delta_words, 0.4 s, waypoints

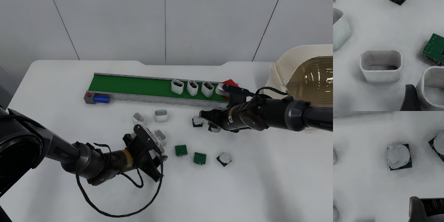R 161 575 363, -18 89 43, 97 24 -9, 38. L -26 613 279, 59 66 47, 63 0 -78, 47. Camera 677, 0 82 58, 100 0 0

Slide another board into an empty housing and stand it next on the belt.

R left 8 up 26 away 10 tipaway 11 ccw 10 tipleft 2 close 38 L right 10 up 40 away 20 tipaway 5 cw 3 tipleft 9 close 45
